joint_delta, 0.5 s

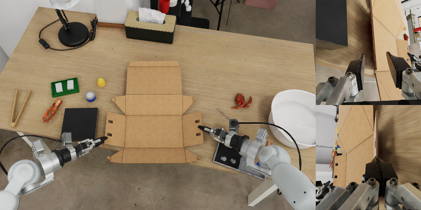R joints 23 43 -94 66 146 -27 -33, 647 -139 36, 42 82 -39, 7 -46 -88, 3. L joints 62 -36 -20 -99 -122 35 -7, 536 222 43, 64 -66 -40, 7 -46 89, 30. Camera 170 -43 1049, 48 7 -88, 15 -99 0

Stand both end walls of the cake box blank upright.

R500500500500500500500497 L453520575513489463515496
